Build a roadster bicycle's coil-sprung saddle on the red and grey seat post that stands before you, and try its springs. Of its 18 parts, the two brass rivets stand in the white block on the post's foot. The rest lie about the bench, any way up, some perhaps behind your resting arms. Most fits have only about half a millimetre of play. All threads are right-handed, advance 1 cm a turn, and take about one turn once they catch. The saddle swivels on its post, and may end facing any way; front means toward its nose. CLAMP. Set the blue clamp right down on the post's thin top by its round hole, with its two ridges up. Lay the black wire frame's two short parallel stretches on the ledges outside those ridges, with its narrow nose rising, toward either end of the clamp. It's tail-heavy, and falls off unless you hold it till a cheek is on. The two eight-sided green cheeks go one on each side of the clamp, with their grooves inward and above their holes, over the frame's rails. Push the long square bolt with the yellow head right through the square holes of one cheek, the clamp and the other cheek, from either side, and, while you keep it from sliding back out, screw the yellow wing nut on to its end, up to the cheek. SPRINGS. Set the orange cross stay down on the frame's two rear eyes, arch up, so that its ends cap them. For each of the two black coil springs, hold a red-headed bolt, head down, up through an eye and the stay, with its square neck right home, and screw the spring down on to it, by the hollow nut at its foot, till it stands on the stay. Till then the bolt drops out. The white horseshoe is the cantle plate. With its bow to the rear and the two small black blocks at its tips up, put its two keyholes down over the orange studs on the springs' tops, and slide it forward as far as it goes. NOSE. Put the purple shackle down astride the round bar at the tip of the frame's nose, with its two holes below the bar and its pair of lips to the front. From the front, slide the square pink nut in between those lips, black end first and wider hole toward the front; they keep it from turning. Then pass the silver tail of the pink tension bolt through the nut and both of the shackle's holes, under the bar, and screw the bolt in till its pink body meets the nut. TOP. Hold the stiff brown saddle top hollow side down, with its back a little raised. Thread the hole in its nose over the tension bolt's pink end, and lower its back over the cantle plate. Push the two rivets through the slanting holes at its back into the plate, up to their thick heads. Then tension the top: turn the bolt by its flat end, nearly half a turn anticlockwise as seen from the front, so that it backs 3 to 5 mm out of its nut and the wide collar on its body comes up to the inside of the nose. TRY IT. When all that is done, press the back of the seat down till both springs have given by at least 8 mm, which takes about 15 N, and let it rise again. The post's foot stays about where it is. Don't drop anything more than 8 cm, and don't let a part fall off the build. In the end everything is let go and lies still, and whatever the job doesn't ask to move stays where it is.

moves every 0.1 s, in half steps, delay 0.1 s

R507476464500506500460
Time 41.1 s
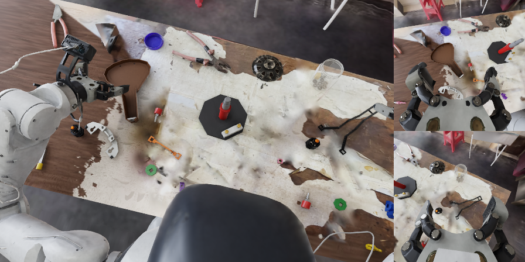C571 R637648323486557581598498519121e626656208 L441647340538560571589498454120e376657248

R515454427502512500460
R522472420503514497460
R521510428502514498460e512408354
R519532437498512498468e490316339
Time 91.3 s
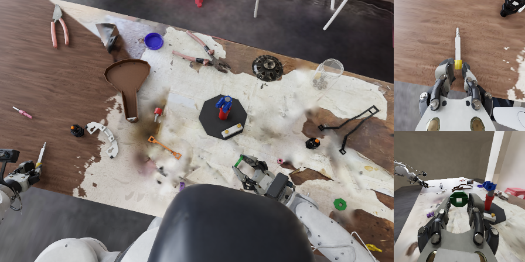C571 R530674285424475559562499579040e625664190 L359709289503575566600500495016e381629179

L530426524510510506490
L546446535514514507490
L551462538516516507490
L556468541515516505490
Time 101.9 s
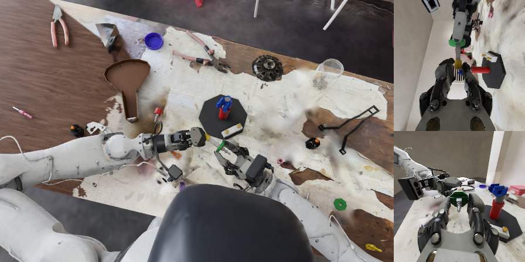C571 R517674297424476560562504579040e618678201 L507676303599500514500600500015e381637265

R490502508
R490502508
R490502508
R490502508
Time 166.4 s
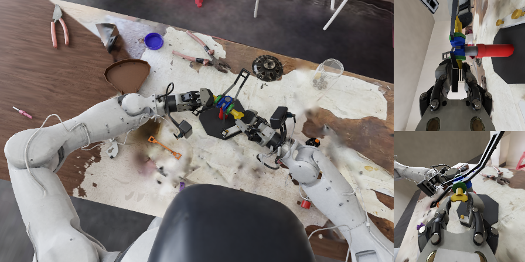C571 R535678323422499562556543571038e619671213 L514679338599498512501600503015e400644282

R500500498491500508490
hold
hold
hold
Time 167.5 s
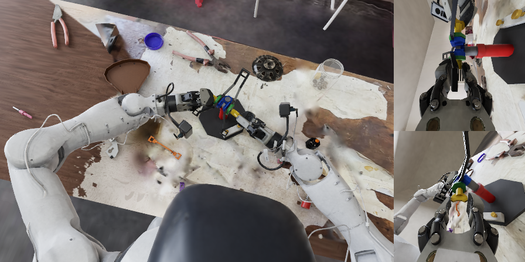C571 R535678323422499562528588538038e619672213 L514679338599498512501600503015e400644282

R500500502427498559490
R500500502427498559490
R498500502427498561490
R500500502427498561490
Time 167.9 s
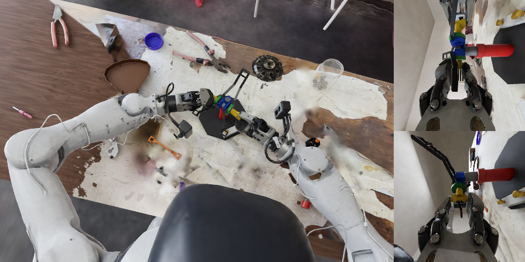C571 R535679323422498562490599490038e618674213 L514679338599498512501600503015e400644282

R500500502427498559490
R498500502427498559490
R500502502427498559490
R500502502427498559490
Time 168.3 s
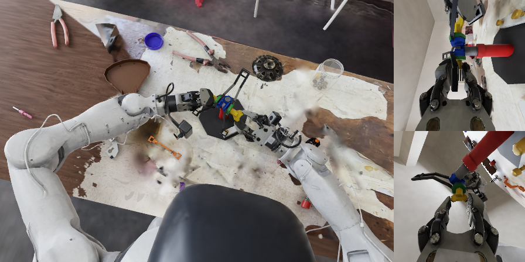C571 R534679323421498562452565442038e616677212 L514679338599498512501600503015e400644282

R500500502427498559490
R500502502427498559490
R498502502427500559490
R498502500427498559490
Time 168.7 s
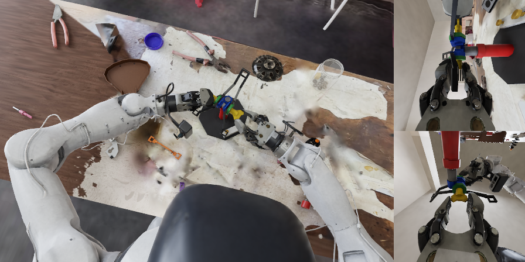C571 R534679323422497562438500422038e614680211 L514679338599498512501600503015e400644282

R500502500458498534490
R500502500489500506490
hold
Re494508499
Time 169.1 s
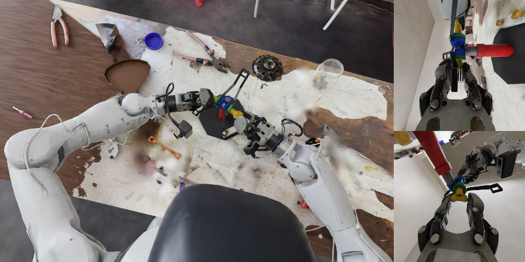C571 R534679323422497563441468426038e614681211 L514679338599498512501600503015e400644282

Re494510499
hold
hold
hold
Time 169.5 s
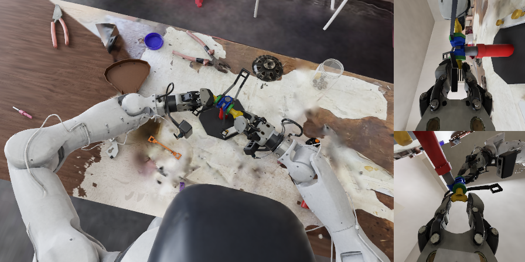C571 R534679323422498563441468426038e613682211 L514679338599498512501600503015e400644282

R500502500500500500515
R500500500500500500515
R500500500500500500513
hold
hold
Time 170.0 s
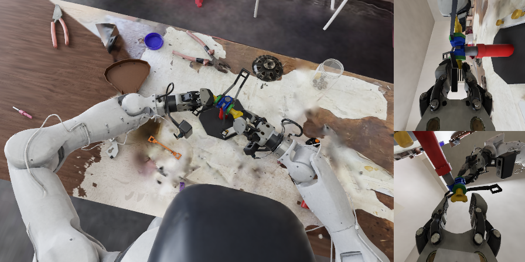C571 R534679323422498563441468426051e613682211 L514679338599498512501600503015e400644282

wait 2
R500500500535500472500
R500500500570502444500
R500498502581502438500
R498498500581500438500
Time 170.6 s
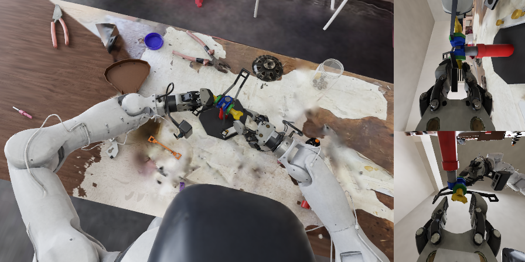C571 R534679323422498563437511423051e613682211 L514679338599498512501600503015e400644282

R498498500580500436500
R500498498580502436500
R500498498580502436500
R497498497580500436500
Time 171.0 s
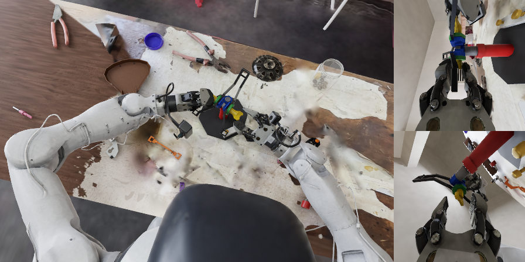C571 R534679324422498563459578452051e614680212 L514679338599498512501600503015e400644282

R497496497580500436500
R498498498580500436500
R497500497580500436500
R498500498580502436500
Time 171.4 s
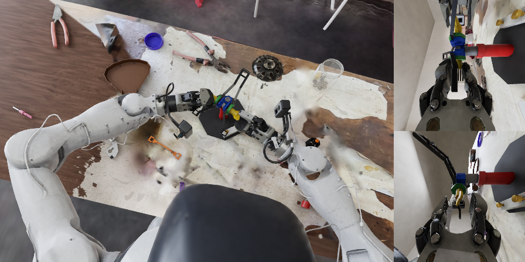C571 R534679324422498562505599510051e616677213 L514679338599498512501600503015e400644282

R500500498580502436500
R497498497580500436500
R500498498580502436500e499504496
R500498498580502436500e497508497
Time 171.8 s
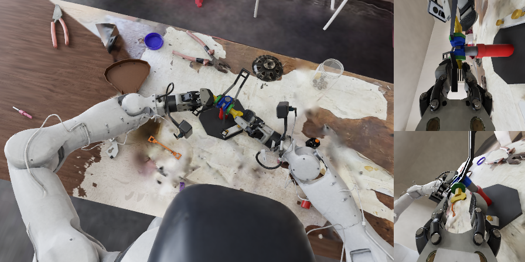C571 R534679324422499562552554566051e617675213 L514679338599498512501600503015e400644282

R498496498544500466460
R497498497509500494460
R498498498500500500461
R498498500500500500463
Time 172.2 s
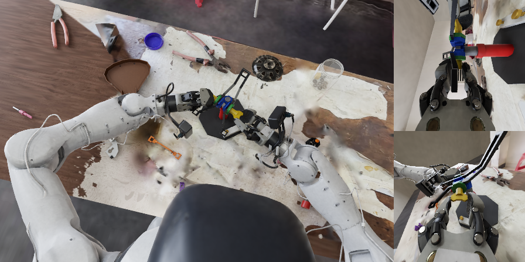C571 R534678324422499562559533574038e617675213 L514679338599498512501600503015e400644282

R500498500500500500463
R500498500500500500463
R498498500463498528490
R498498500429498558490
R500500500500500500490
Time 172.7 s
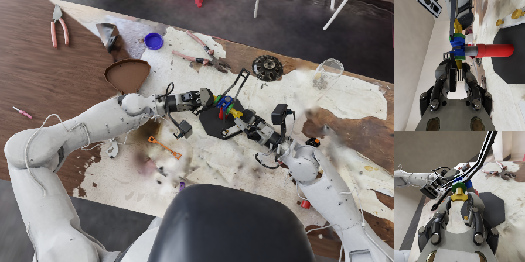C571 R534678324422499562552554566038e617675213 L514679338599498512501600503016e400644282

R500500500500500500490
R502498498483500514490
R502498498491500506490
hold
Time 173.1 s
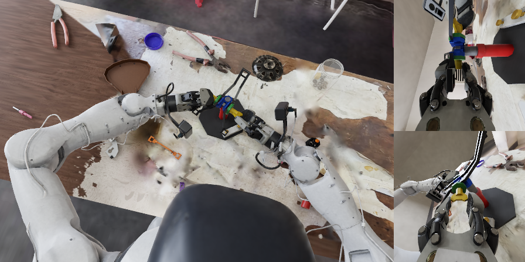C571 R534678324422499562548562562038e617676213 L514679338599498512501600503016e400644282

hold
hold
R500500500500500500515
R500500500500500500515
R500500500500500500513
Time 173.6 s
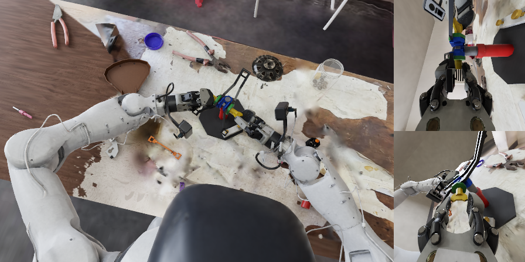C571 R534678324422499562548562561044e617675213 L514679338599498512501600503016e400644282

hold
hold
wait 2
R510500492
R517500486
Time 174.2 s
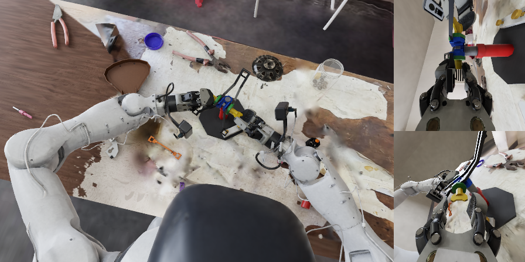C571 R534678323422499562548562561052e617675212 L514679338599498512501600503016e400644282

R519502486
R510502492
R509502494
R509502492
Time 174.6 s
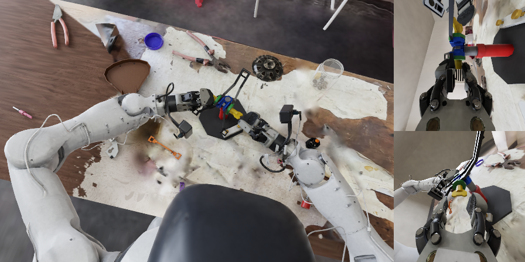C571 R537678321422499562548562561052e619674209 L514679338599498512501600503016e400644282

R512502491
R512500491
R512500491
R507502494
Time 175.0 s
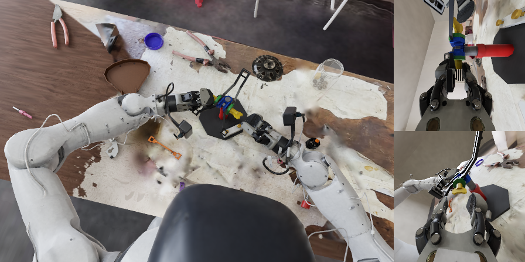C571 R540678319422499562548562561052e620672208 L514679338599498512501600503016e400644282

hold
hold
hold
L500500500500500498514
L500500500500500498514
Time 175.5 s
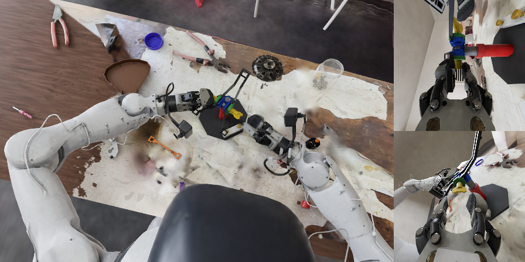C571 R540678319422499562548562561052e620672207 L514679338599498512502600503016e400644282

L500500500500500500511
hold
hold
hold
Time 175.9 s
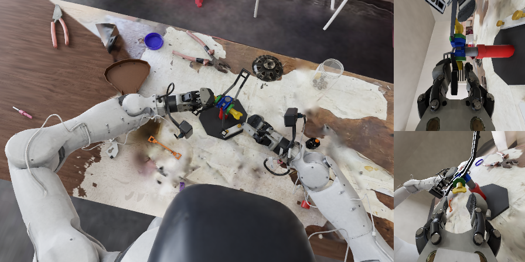C571 R540678319422499562548562561052e620672207 L515679337599498512502600503028e400644282

hold
L483500497
L471500496
L469500497
L483502497
L487502497
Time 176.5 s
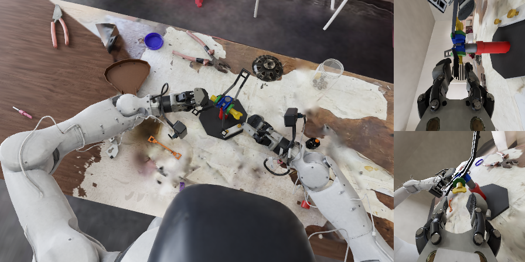C571 R540678319422499562548562561052e620672207 L509679337599498512502600503028e397643280

L485502495
L485502497
L487502497
L489502496
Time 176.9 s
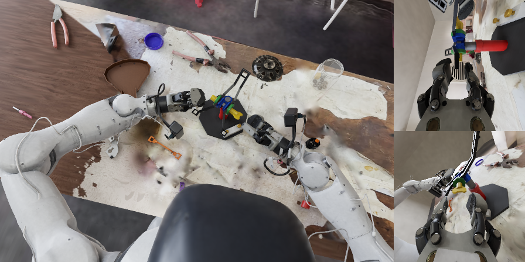C571 R540678319422499562548562561052e620672207 L507679337599498512502600503028e395643279

L487504497
L487504497
L491504496
L497502497
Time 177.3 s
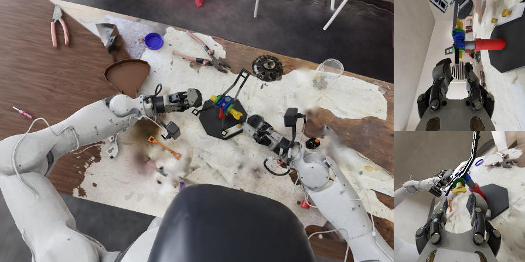C571 R540678319422499562548562561052e620672207 L505679337599498512502600503028e394642278

hold
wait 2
L479484486512506510500
L458466476525510519500
L448448478529508520500
